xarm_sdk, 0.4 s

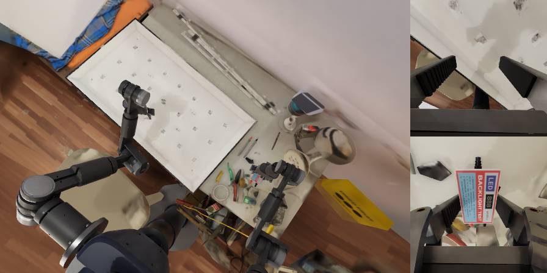R 575 -229 20, -8 0 -100, 10 -100 -1, 56. L 443 409 141, -10 0 -99, 66 -75 -7, 74. Camera 382 -30 1317, 14 11 -98, 60 -80 0
right.set_servo_cartesian([575.1, -229.3, 19.7, -179.5, 4.7, 5.6])
right.set_gripper_position(636)
left.set_servo_cartesian([443.1, 408.6, 141.2, -176.0, 4.2, 41.4])
left.set_gripper_position(842)

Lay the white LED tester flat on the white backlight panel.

right.set_servo_cartesian([574.9, -218.4, 75.1, -179.2, 5.1, -0.6])
right.set_gripper_position(168)
left.set_servo_cartesian([457.1, 360.4, 172.2, -177.5, 5.1, 49.6])
